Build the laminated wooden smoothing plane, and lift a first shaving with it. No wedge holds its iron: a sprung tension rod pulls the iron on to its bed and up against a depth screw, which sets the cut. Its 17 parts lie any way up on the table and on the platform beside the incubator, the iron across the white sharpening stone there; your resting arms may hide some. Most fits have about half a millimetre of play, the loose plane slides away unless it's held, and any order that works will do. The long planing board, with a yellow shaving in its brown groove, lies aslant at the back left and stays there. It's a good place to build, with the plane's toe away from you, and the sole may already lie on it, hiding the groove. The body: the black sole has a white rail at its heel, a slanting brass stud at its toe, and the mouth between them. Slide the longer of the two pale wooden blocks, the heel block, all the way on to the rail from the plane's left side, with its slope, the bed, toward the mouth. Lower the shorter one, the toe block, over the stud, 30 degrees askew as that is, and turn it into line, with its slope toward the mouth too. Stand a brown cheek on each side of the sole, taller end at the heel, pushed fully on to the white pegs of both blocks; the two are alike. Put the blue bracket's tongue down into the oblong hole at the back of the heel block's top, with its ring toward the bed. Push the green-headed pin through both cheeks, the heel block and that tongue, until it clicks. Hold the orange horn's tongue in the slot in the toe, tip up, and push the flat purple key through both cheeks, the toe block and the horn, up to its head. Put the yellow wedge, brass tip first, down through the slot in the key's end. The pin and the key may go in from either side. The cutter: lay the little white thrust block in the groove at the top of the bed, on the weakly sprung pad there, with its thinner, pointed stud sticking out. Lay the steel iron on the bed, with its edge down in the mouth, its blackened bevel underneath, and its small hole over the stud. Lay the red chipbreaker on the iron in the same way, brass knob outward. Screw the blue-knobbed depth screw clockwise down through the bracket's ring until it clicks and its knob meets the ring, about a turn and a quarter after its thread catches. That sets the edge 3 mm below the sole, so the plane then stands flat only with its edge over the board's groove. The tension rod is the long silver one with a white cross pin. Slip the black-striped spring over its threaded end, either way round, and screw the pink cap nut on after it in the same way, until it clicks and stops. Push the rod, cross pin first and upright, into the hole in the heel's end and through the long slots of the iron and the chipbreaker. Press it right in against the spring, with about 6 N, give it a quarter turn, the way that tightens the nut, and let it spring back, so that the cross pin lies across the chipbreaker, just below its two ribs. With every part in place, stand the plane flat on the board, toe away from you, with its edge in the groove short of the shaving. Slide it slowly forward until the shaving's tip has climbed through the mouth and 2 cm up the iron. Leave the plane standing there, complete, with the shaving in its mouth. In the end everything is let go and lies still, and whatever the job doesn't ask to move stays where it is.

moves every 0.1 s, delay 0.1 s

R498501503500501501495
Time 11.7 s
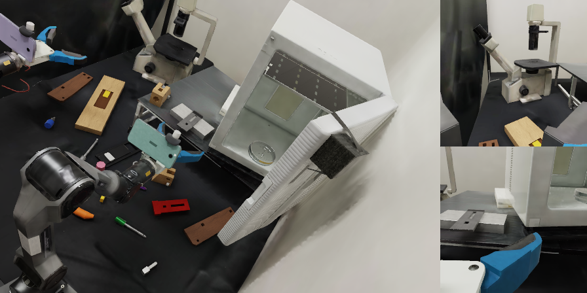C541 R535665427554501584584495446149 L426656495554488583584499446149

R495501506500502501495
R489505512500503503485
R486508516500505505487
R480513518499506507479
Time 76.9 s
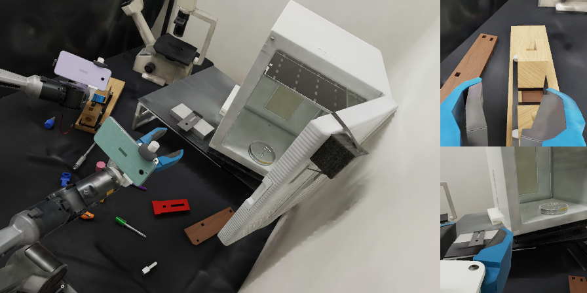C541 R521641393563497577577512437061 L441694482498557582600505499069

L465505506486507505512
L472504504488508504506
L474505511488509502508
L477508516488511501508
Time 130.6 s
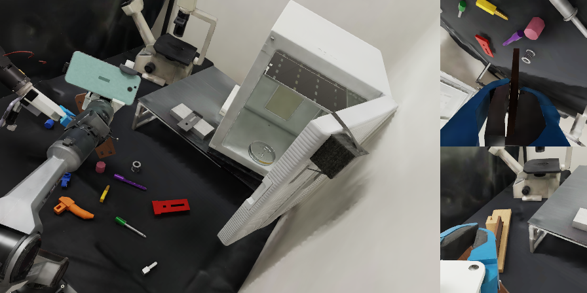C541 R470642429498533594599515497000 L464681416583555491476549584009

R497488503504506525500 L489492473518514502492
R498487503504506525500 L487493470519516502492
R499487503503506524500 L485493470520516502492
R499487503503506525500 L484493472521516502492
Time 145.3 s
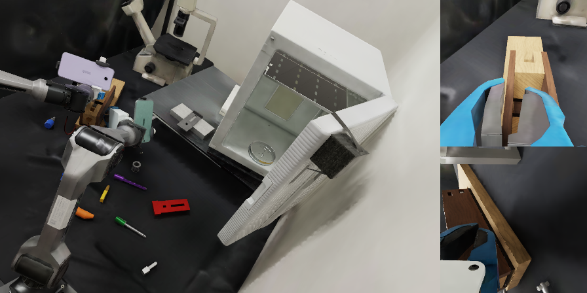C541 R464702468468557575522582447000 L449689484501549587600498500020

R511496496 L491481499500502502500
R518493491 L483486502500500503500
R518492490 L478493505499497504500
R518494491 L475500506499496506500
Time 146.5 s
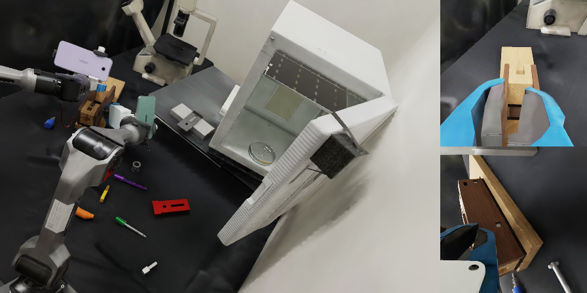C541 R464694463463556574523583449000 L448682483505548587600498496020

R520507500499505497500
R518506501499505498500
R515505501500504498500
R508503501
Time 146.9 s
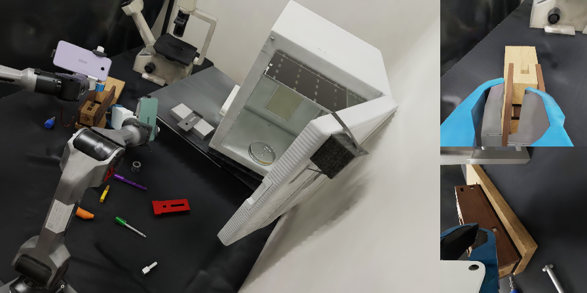C541 R468696463466557575522582447000 L448682483504549587600498496020

R503502501
hold
hold
hold
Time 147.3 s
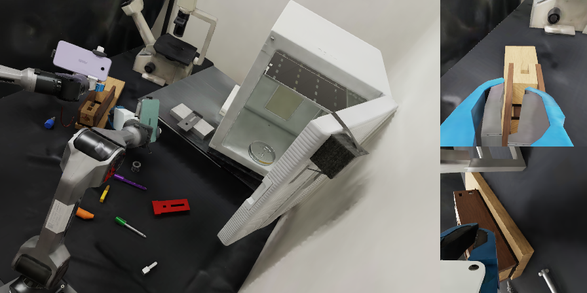C541 R469696463467557575522582447000 L448682483504549587600498496020

hold
hold
hold
R499496494500498499514 L496495502501499499500
R500491488501496497507 L491490504501498498500
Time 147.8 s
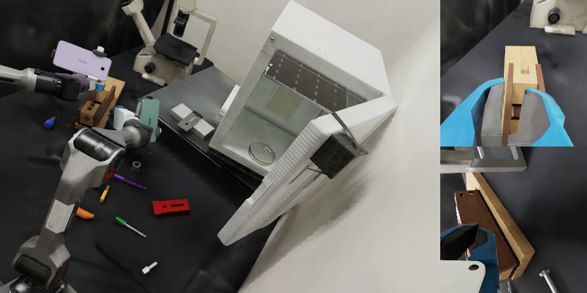C541 R469696463467557575522582447004 L448683483504549587600498496020

R501482473502492494510 L479478509502496496500
R501475461503488491506 L468466515502494493500
R499476455503486490517 L462462516503493492500
R497480454503486490513 L462463515503493492500
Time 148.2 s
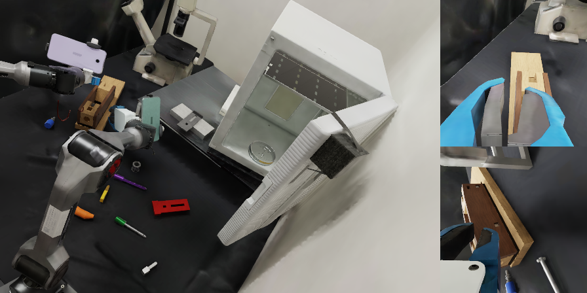C541 R470688454465557574533582453020 L440675486503547588600492501020

R496485457502487491506 L466469511503494494500
R496489456501488491513 L467471510503495494500
R496490454501488491513 L465472509503495494500
R496492455500488492506 L466472509503495494500
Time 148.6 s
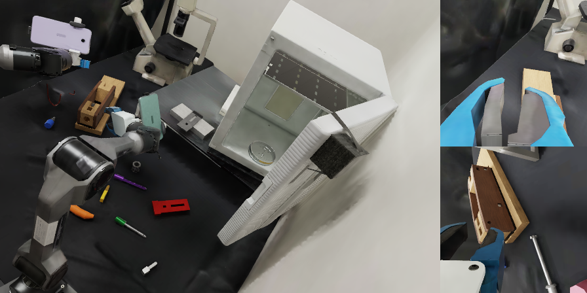C541 R470683441462558572546579460037 L429666489500545589599486507020

R495495455500488492510 L467472507503495494500
R494497453499488492509 L468473506503495495500
R494499454499489492505 L469476505503495495500
R492501454498489491500 L474481504502496496500
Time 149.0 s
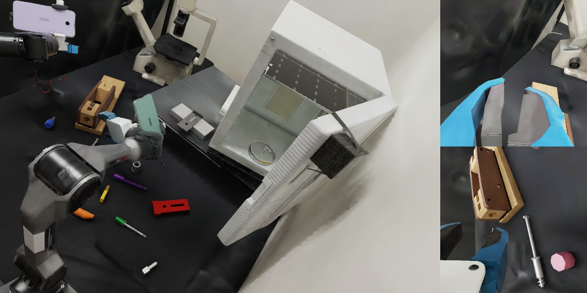C541 R469680427459561568557575467046 L419658491498542591597479512020

R490504453498488490500 L478485503502496497500
R491505460498489492500 L484488502502497498500
R488510463497487490500 L491493501
R486514464497485489500 L495495501
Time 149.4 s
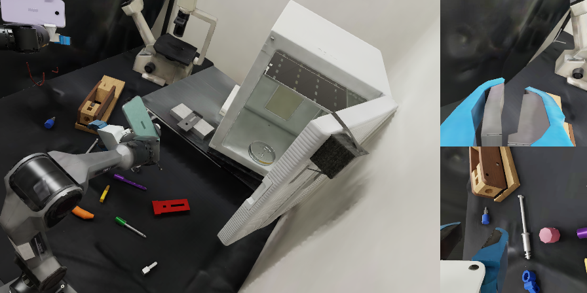C541 R466680415458566563568568474046 L414654492496541591596477515020

R484518466497482486500 L496496501
R482520467497481485500 L497495501
R483520469497480485500 L497495501
R485520469497480485500 L497495501
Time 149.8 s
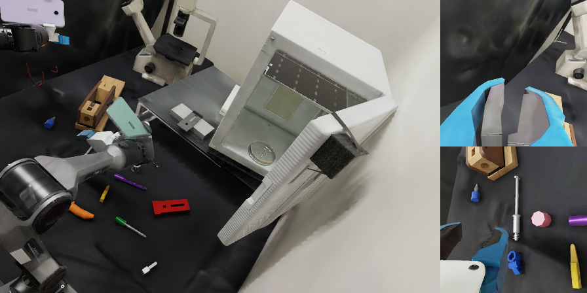C541 R462684405458573554582556487046 L414655492496541591596477515020

R488519470497479485500 L498496502
R489519469498479485500 L498497501
R492518469498479485500 L499498501
R494518469498479485500
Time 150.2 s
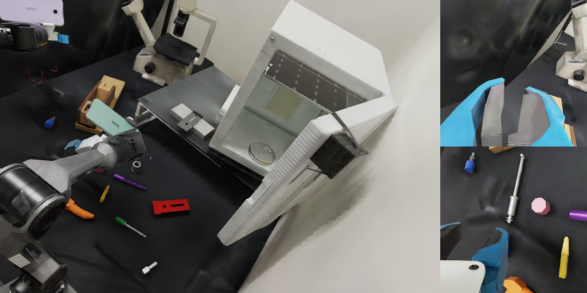C541 R459689397460580545591542506046 L413654492495541591596477515020

R497517470498479485500
R498516471498479485500
R501515471498479485500
R503515472498480485500
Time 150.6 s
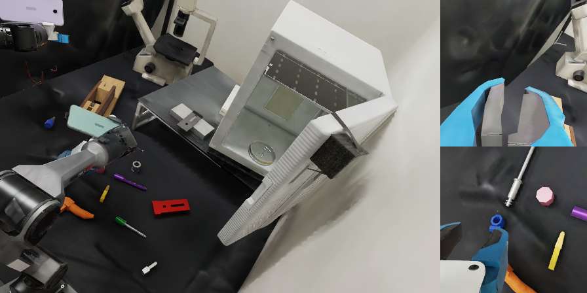C541 R458693389465586536593527526046 L413654492495541591596477515020

R505514472498480485500
R507513473498479485500
R509512474498479484500
R511511475498479484500
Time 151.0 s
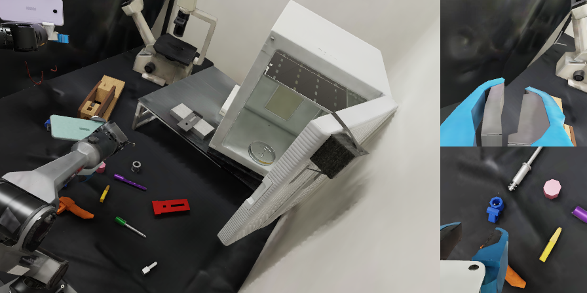C541 R459696382472591530588513546046 L413654492495541591596477515020

R513510476498479484500
R514509477498479485500
R516508479498479485500
R517507480498479484500
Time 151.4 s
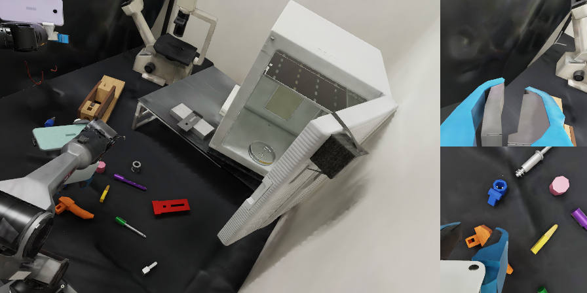C541 R462698376480595524577500564046 L413654492495541591596477515020

R518505482499480484500
R518504484499482486500
R515503487498485488500
R514503490498487490500
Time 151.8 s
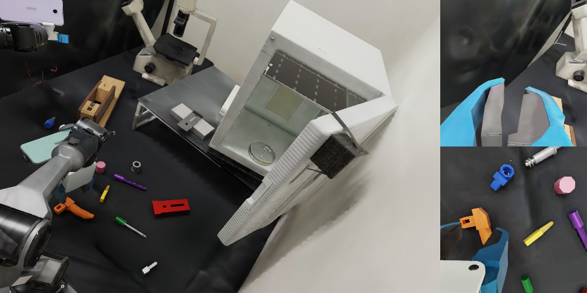C541 R466699372489597522562489578046 L413654492495541591596477515020

R513502491498489491500
R513501492499489491500
R512501492499490492500
R512501492499491492500
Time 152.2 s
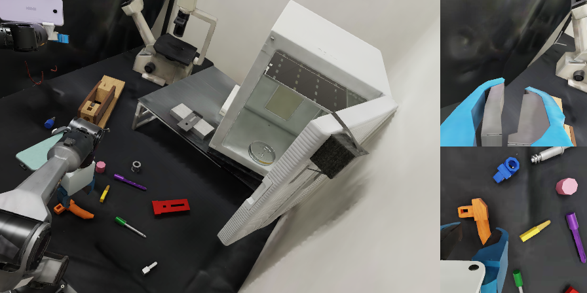C541 R469699371494597522553485584046 L413654492495541591596477515020

R512502493498492493500
R509502494498494494500
R507502495498496496500
R506502496498497497500
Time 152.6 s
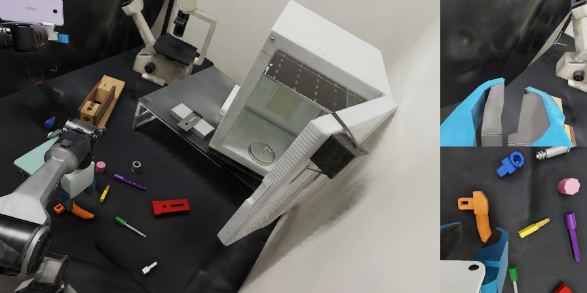C541 R470699370497598521547483586046 L413654492495541591596477515020

R505501496498498497500
R505501496499498497500
R505501496499499498500
R505501497
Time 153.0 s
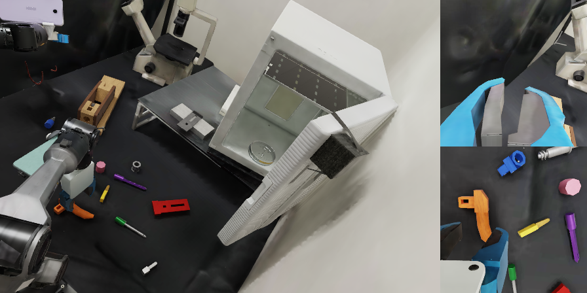C541 R471699370498598520546483587046 L413654492495541591596477515020

R503501498
R502501499
hold
hold
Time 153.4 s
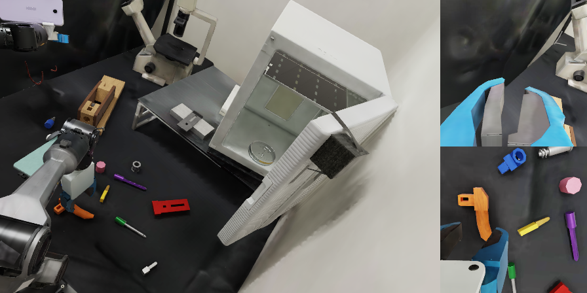C541 R471699369498598520545483588046 L413654492495541591596477515020

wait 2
R500504500497500500500
R499508500495500500500
R497516501491499500500
R496522502488499501500
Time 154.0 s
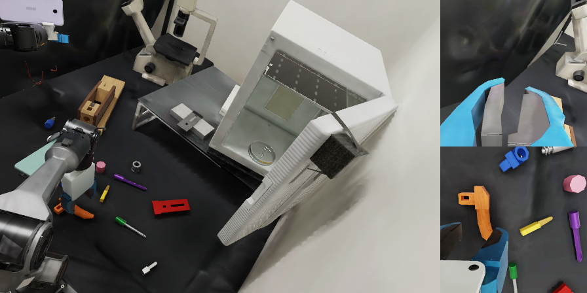C541 R472702368498599515545487588046 L413654492495541591596477515020

R495525504488499501500
R495526505490499501500
R494522508495500500500
R495519509
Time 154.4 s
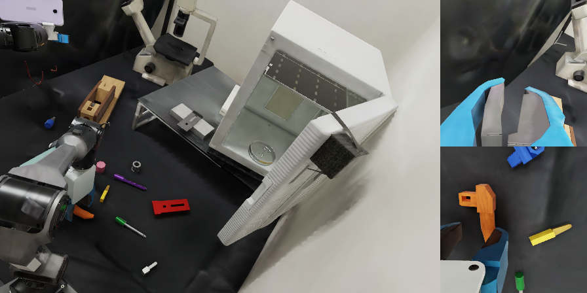C541 R471710367497600500544501590046 L413654492495541591596477515020

R495514509
R496511505
R497507503
R498504503
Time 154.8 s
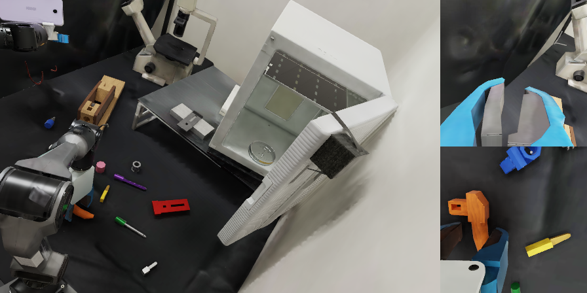C541 R470714369498600501544500590046 L413654492495541591596477515020

R498503503500500500461
R498503503500500500461
R498502503500500500476
R498502503500500500487
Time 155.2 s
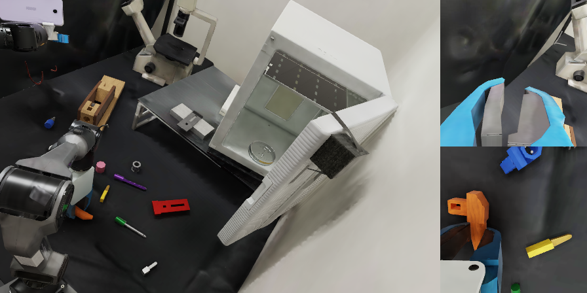C541 R470714369498600501544500590021 L413654492495541591596477515020

R498502503500500500488
R498502502500500500488
R498491501
R498480501501500501490
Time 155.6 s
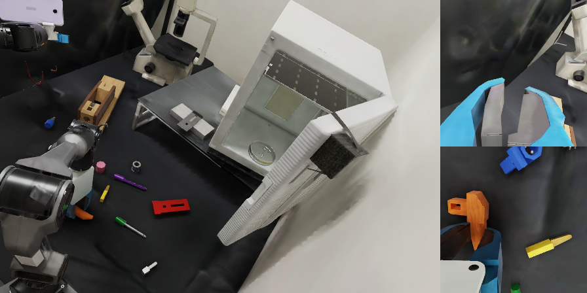C541 R470714369498600501544500590021 L413654492495541591596477515020

R499471502506501501490
R499466500510501500490
R499475499508501500490
R499485499504501500490
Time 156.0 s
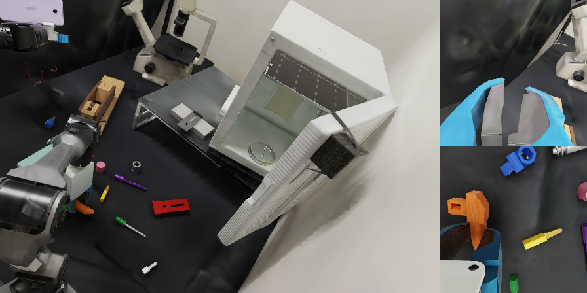C541 R470706370498600509544493589021 L413654492495541591596477515020

R499493499
R499495500
R500494500
R500494501
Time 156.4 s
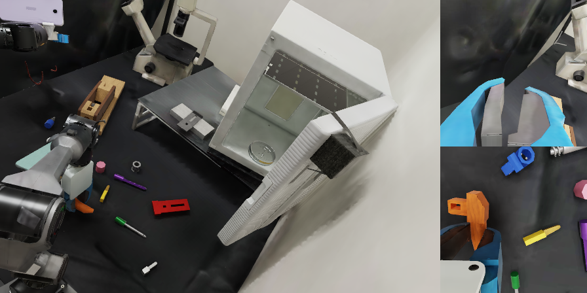C541 R470705370498600509545493589021 L413654492495541591596477515020

R500495501
R500497500
hold
hold
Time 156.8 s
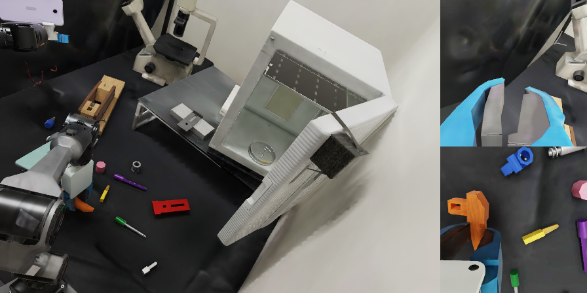C541 R470704370498600510545492589021 L413654492495541591596477515020

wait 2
R496499505502498502490 L499501496498502499500
R492497511503496504490 L498502493496504499500
R485493523506493508490 L498504485493508498511
R479489533508492512490 L499507478491513498511
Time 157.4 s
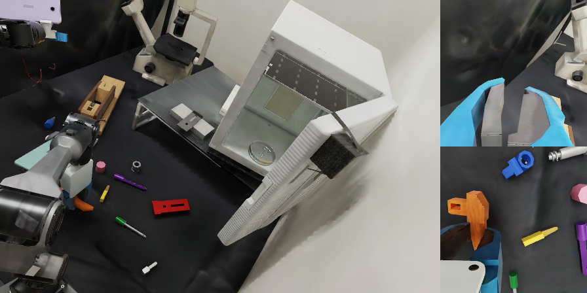C541 R468703372495599512542491590021 L411652491498543590596475514025

R482492529507493510490 L501508480492512499506
R483491531508493510490 L504508477492513498509
R484489535510492510490 L507508474492514498508
R485487537511492509490 L508507473492515498500
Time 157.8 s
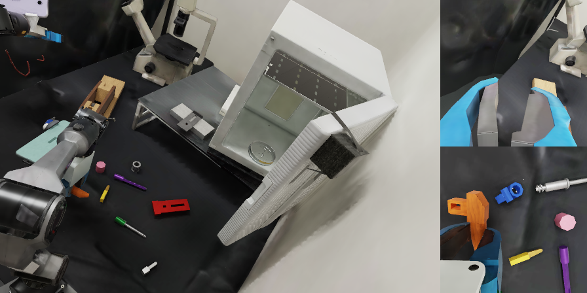C541 R462699380482597518535489593021 L410653484510550586596473504037

R486484540513493509490 L511510472492515498500
R488482542513493508490 L513513472492516499500
R490483541513494508490 L514515472493515499500
R492481542514494507490 L516517471492515499500
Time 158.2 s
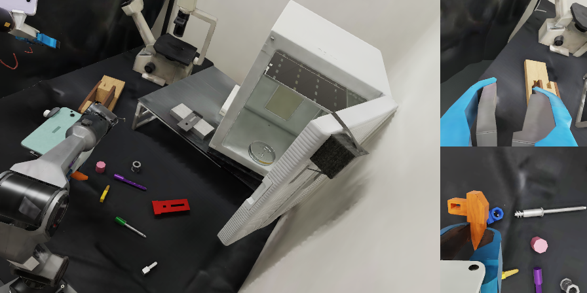C541 R457694392471592528528480594021 L412655475523557579595471493037

R494479543515494507490 L518519470492515499500
R496478542515495506490 L519519471492515499500
R498476543516495505490 L520516469493515499500
R500474543517496505490 L521513468493516498500
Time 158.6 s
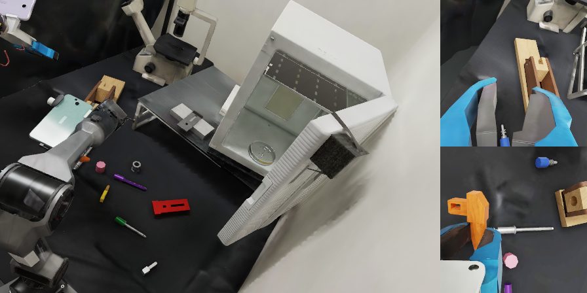C541 R455687403463584539523468592021 L416660467534563570593469482037

R502474543517496505490 L521511468494516498500
R505473543517497504490 L522508468495516497500
R507471543517497503490 L523506468495516496500
R508470542517498502490 L522504468496515495500
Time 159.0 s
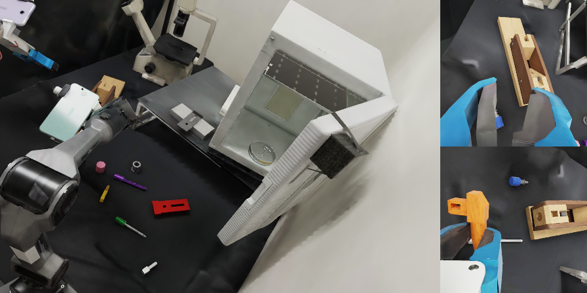C541 R455679415456575550520454587021 L420663457546566559589466469037

R511469541518498502490 L523500467497516494500
R513468540518499501490 L524497465497517492500
R513471536516500501490 L523495469498515492500
R512475531514500500490 L525493466498516492500
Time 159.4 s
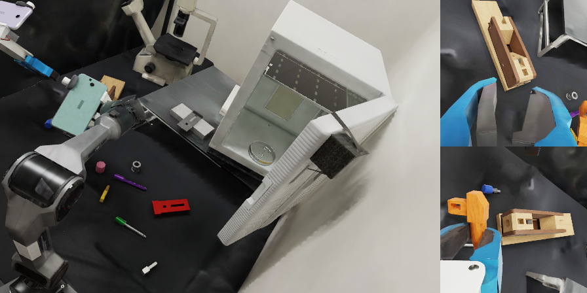C541 R457670426453564560517440578021 L426662447559565548580459457037

R512479526512501500490 L527491463498517491500
R510486519508501500490 L522493471499514492500
R509491514505502500490 L523495469498514492500
R507495510503502501490 L524497470497514493500
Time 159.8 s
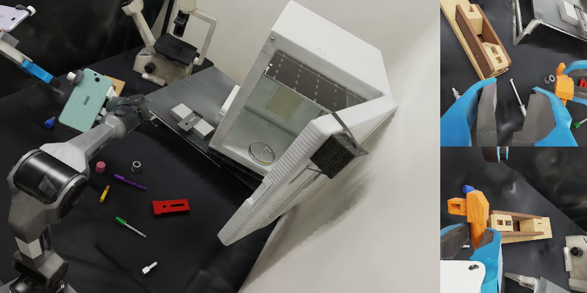C541 R459665431452559565516433573021 L432660437570561537570454445037

R506497508503502501490 L523497472497513494500
R506497507502502501490 L520498474496512494500
R505498507 L517500477496511495500
R505499505 L515503479495509496500
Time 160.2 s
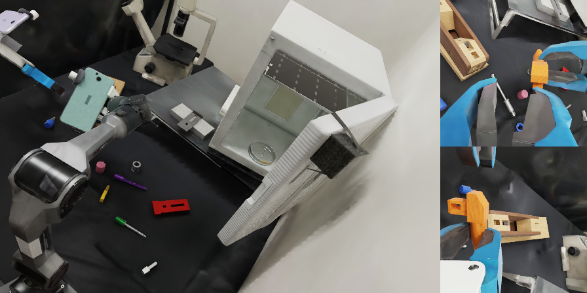C541 R459665432452558566517433572021 L438658430578557527559449438037

R504499504 L514504481496508497500
R502498503 L512505484496507498500
L510505487496506498500
L509505487496505498500
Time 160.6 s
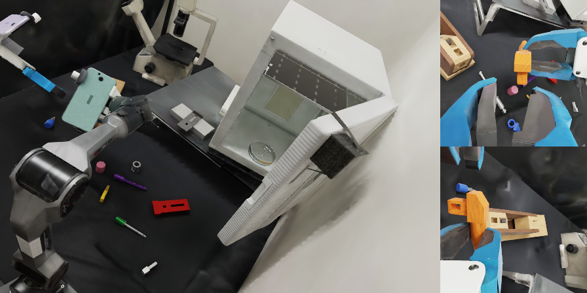C541 R460665433453558567519433571021 L441658426581555521553446434037

L509504488495505498500
L509504488495505498500
L509503488496505498500
L507503491497503498500
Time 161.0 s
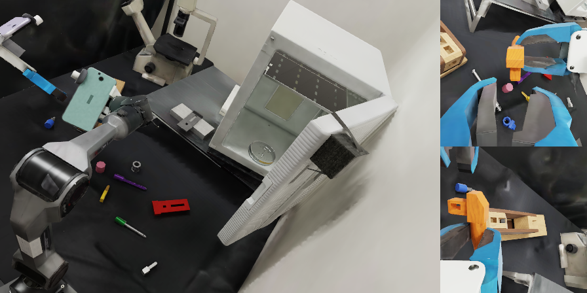C541 R461665433453558567519432571021 L442658424583554516550444433037

L506503493497502499500
L505504494497501499500
L505503496497501499500
L504502496497501499500
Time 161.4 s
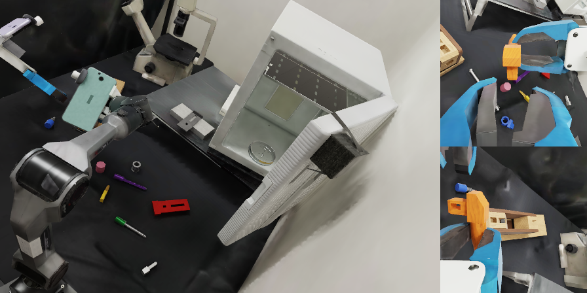C541 R461665433453558567519432571021 L442658423583554516549444433037

L504502496497501499500
L504502496
L503503497
L501502499
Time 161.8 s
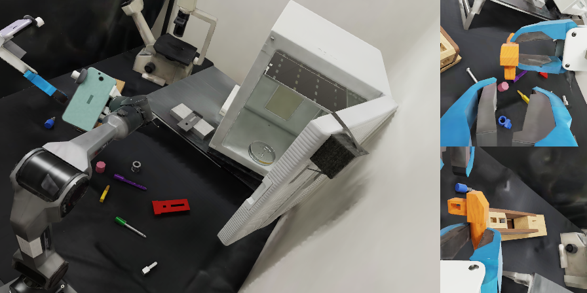C541 R461665433453558567519432571021 L443658422583554514548442434037

hold
hold
hold
hold
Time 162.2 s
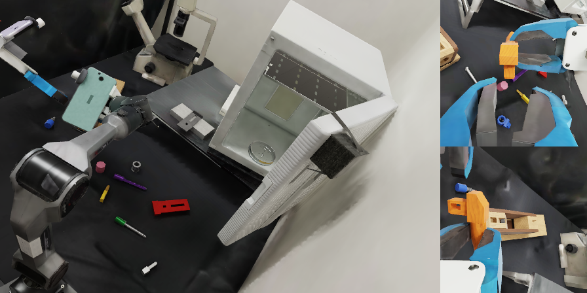C541 R461665433453558567519432571021 L443659422583554514548442434037

L503502501
L506503502
L513506504
L518507506
L514505507
L513505507
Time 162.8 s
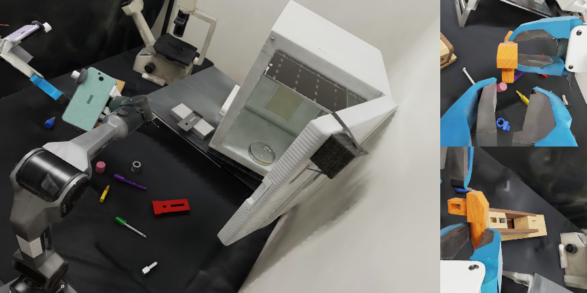C541 R461665433453558567519432571021 L448661423583554512547442434037

L511505506
L512505505
L508504505
L507503505
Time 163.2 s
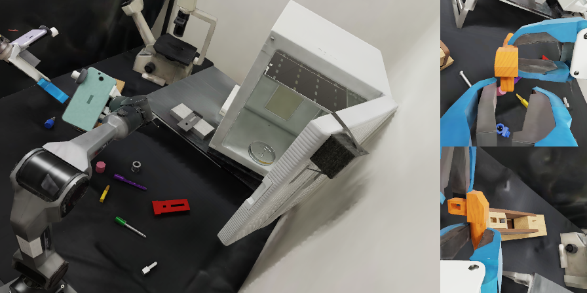C541 R461665433453558567519432571021 L451663423583554512547442434037

L507503505
L508504505
L506503505
L505502504
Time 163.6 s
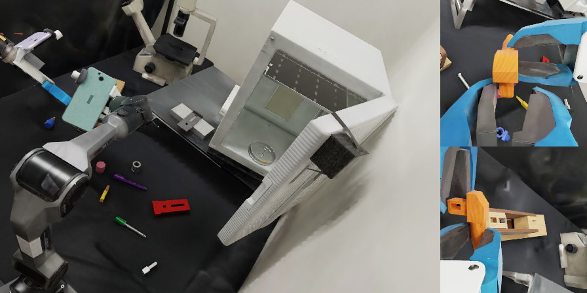C541 R461665433453558567519432571021 L453664424583554512547442434037

L504502504
L503501504
L501501504
L501500503501499500463
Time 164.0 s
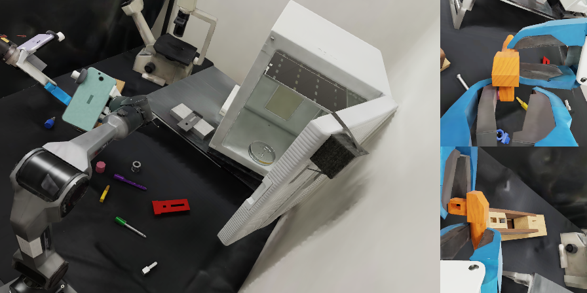C541 R461665433453558567519432571021 L454665424583554512547442434037

L501499503501499500463
L501498502501499500477
L502495499500500499486
L502495499500500499486
